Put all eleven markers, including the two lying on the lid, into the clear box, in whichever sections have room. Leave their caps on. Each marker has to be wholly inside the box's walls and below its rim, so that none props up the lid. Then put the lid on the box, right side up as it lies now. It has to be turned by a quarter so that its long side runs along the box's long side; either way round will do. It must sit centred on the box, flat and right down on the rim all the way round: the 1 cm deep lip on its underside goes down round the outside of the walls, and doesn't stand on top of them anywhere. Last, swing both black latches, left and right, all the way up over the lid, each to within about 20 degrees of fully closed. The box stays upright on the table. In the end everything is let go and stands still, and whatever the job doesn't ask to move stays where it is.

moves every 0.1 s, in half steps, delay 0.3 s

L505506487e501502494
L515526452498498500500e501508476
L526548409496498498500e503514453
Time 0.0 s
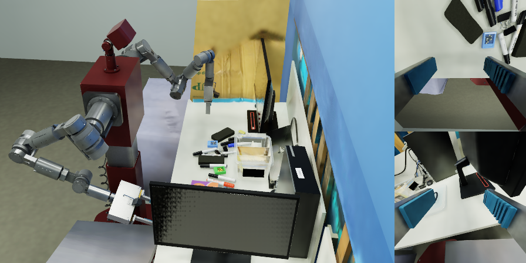C534 R464790532593536490478532408074e336737558 L517789723499600501491501400074e480759741

L534566370496500496500e503516433
L537580339497502492500e501516417
L536582317498504484500e498514404
L531574302499510476500e493508398
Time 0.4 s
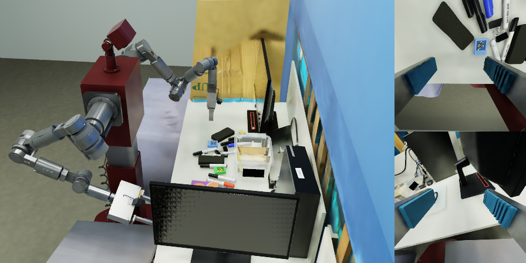C534 R464790532593536490478532408074e336737558 L523798707500600500492500400074e481761733

L522560294497516470500e489502397
L516542295494520466500e485496399
L507522308492522465500e482492407
L500506331491522469500e482490424
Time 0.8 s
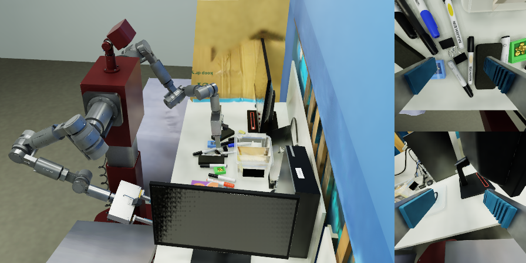C534 R464790532593536490478532408074e336737558 L531814668517599499486501401074e480762715

L494496368491518475500e486490441
L493492418494512485500e490494465
L492494465497506494500e494498485
L495498489
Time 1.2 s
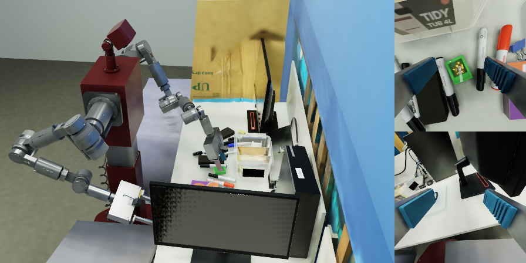C534 R464790532593536490478532408074e336737558 L532817634538592490472501404074e478761699

L495500492
L495498492
L495498492
L495498494
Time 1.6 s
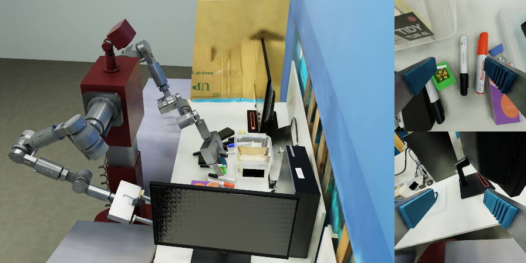C534 R464790532593536490478532408074e336737558 L531817630540591489470501405074e477760696

L498500496
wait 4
L500500500500500500460
L500500500500500500460
L500500500500500500477
L500500500500500500490
hold
hold
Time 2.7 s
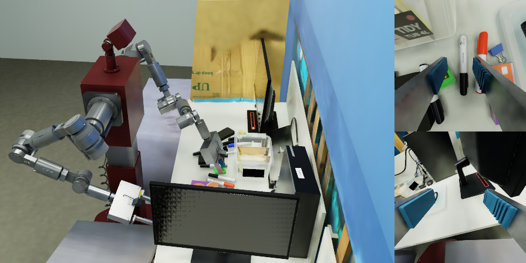C534 R464790532593536490478532408074e336737558 L531817630540591488470501405034e477760696

hold
hold
L502510496
L505522493
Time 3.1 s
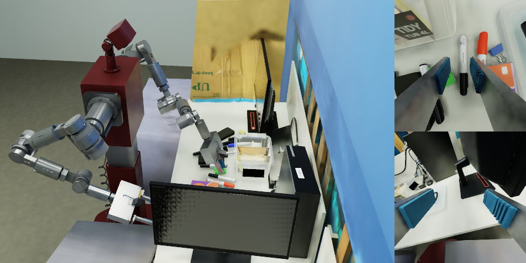C534 R464790532593536490478532408074e336737558 L531817630540591488470501405030e476760696

L505524493498498500500
L505522491e482510486
L503520494e480508484
L501516494
L502514498
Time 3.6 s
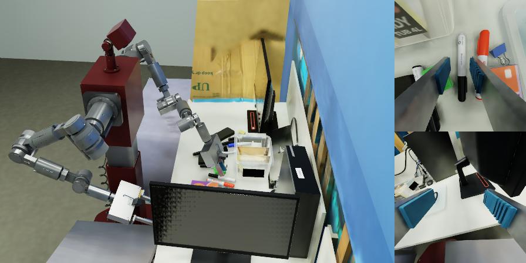C534 R464790532593536490478532408074e336737558 L533822628540591488471500404030e475761695

L500514498
L500516500
L500514500
L500512500
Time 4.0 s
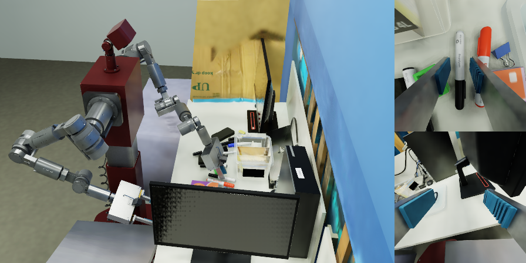C534 R464790532593536490478532408074e336737558 L533824627540591488471500404030e473762693

L500510500
L500508500e487506493
L500506500e487506493
L498504500500500502470
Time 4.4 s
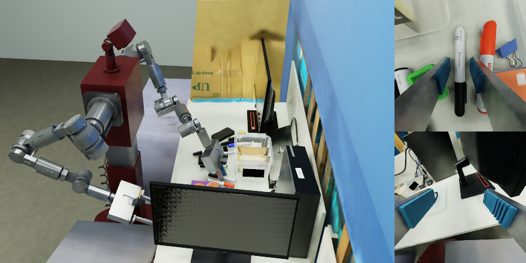C534 R464790532593536490478532408074e336737558 L533827627540591488471500404030e473762693

L500500500500500502470
L500500500500500500486
L500500500500500500486
L500500500500500500486
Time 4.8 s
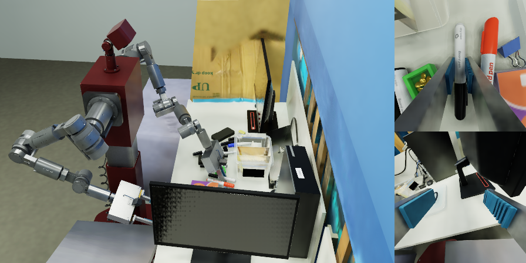C534 R464790532593536490478532408074e336737558 L533828627540591488471500404015e471763692

L500488500
L500476500
L500476500
L500488500
hold
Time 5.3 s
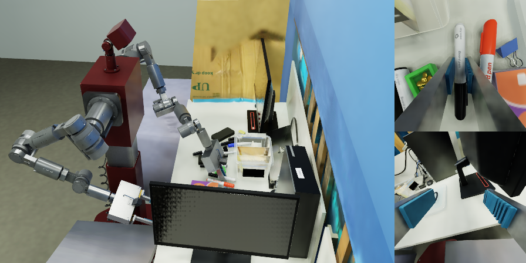C534 R464790532593536490478532408074e336737558 L533825627540591488471500404015e472763692

hold
hold
L503480492498504500490e510490501
L505432473498510500490e534464496
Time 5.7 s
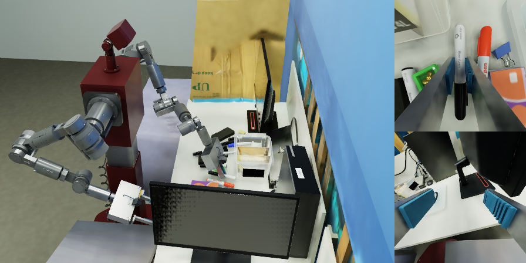C534 R464790532593536490478532408074e336737558 L533823627539591487470500405015e474759692

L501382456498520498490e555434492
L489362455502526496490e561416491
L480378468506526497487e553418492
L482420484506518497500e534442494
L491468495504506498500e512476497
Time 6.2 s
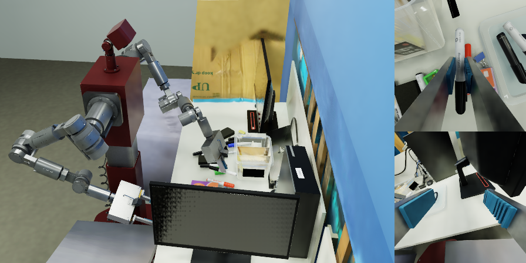C534 R464790532593536490478532408074e336737558 L532803619538591482458499409000e480752691

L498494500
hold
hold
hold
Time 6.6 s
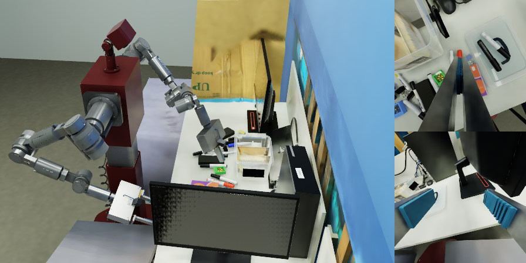C534 R464790532593536490478532408074e336737558 L530793618538591482452503412000e486743690

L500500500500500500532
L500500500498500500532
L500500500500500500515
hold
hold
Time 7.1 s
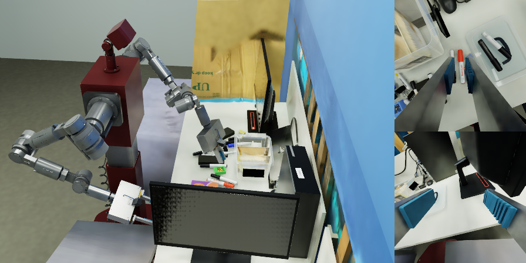C534 R464790532593536490478532408074e336737558 L529793617538591481452502413031e486743690

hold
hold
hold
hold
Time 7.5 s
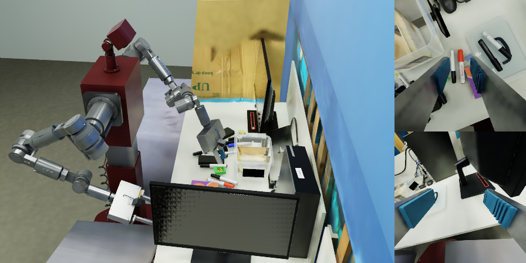C534 R464790532593536490478532408074e336737558 L530793618538591482452503412031e485744691

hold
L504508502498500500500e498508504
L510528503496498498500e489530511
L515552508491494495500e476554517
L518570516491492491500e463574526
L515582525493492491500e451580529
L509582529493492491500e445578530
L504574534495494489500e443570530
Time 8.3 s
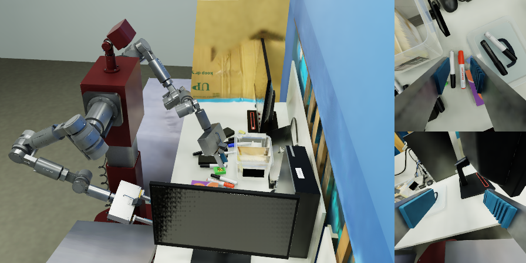C534 R464790532593536490478532408074e336737558 L533802619542588479455500411031e481753694

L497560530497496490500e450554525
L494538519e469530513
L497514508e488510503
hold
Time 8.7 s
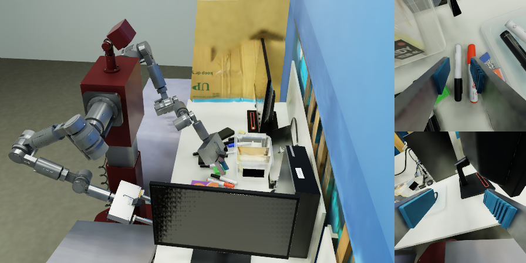C534 R464790532593536490478532408074e336737558 L533818626550584477459500409031e471766699

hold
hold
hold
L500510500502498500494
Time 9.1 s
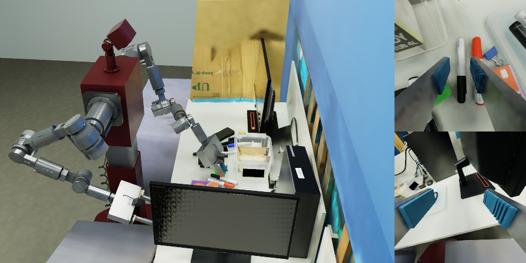C534 R464790532593536490478532408074e336737558 L534819626550584478459500409030e468769700

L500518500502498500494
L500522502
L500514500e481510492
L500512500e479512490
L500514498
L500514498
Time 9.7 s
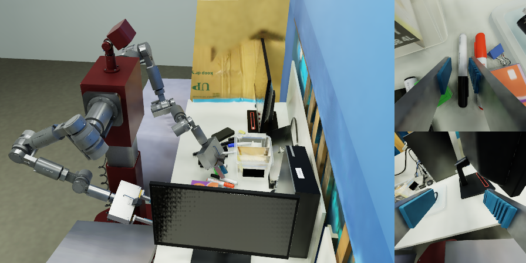C534 R464790532593536490478532408074e336737558 L534823627550584479460501409026e467770700

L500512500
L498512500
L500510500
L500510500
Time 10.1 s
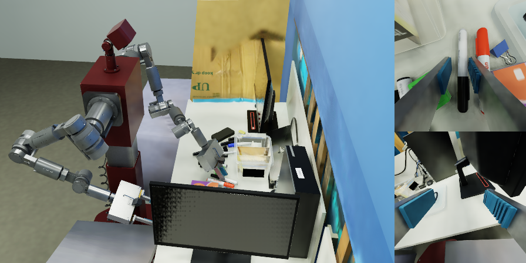C534 R464790532593536490478532408074e336737558 L534825626550584479459501409026e465771699

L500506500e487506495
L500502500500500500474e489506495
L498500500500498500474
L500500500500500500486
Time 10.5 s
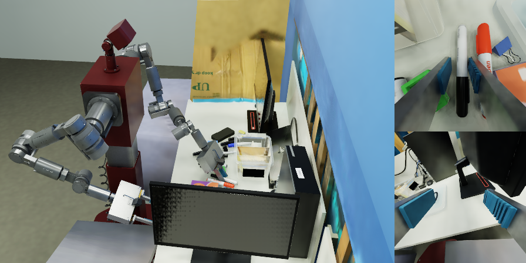C534 R464790532593536490478532408074e336737558 L534827627550584479460501409026e464771699

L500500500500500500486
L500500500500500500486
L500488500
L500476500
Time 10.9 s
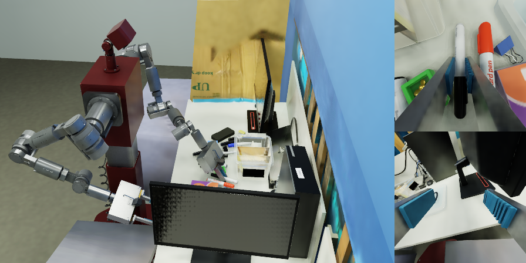C534 R464790532593536490478532408074e336737558 L534827627551584479460501408015e463772698

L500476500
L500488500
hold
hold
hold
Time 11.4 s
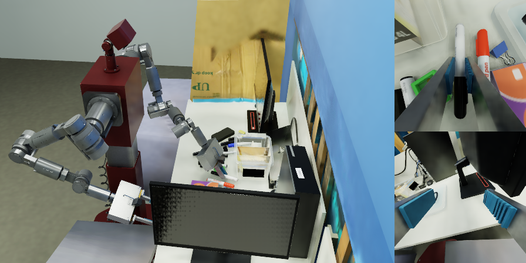C534 R464790532593536490478532408074e336737558 L534824627551584479460501408015e464771698

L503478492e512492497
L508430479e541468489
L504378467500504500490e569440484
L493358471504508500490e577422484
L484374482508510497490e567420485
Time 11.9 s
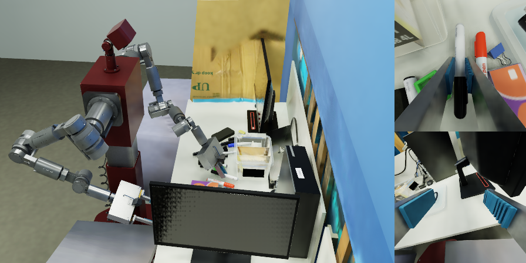C534 R464790532593536490478532408074e336737558 L534817625550584479460501408015e469767697

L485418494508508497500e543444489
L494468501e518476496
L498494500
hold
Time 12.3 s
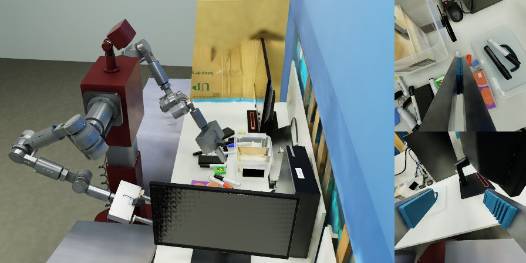C534 R464790532593536490478532408074e336737558 L532792620550584479455505411000e480755694

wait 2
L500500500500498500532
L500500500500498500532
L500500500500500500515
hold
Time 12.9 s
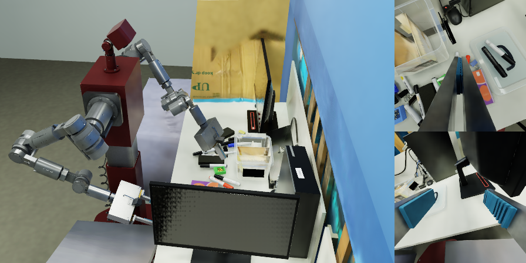C534 R464790532593536490478532408074e336737558 L532792621550584480455505411016e481753693

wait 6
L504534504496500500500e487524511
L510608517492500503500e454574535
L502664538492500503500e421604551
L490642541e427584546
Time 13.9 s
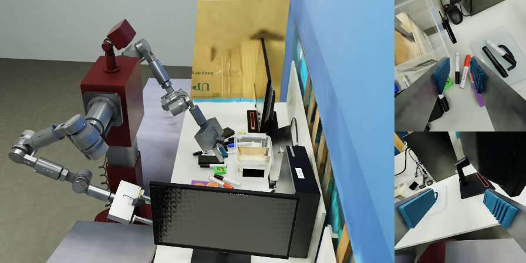C534 R464790532593536490478532408074e336737558 L532794620550584478455504411031e478757695

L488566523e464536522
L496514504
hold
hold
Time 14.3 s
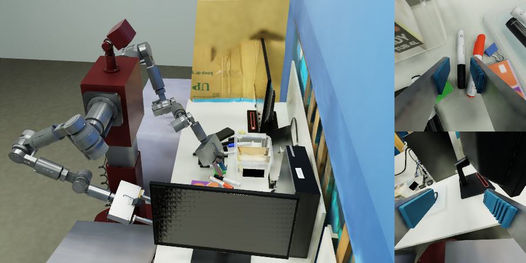C534 R464790532593536490478532408074e336737558 L531819627549584476455500411031e469770702

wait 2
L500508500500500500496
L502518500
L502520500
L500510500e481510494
